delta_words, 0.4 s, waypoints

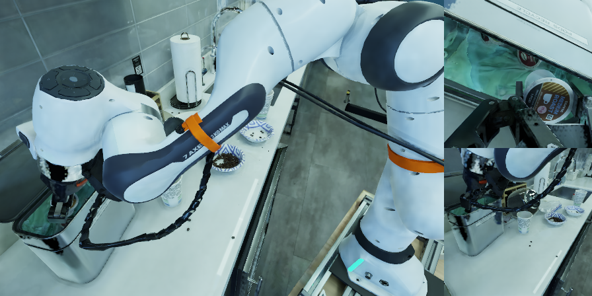R -343 435 324, -46 88 10, 15 19 -97, 50. Camera 650, 0 64 77, 100 0 0

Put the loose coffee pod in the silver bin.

R left 9 down 1 away 1 ccw 1 tipright 1 open 12
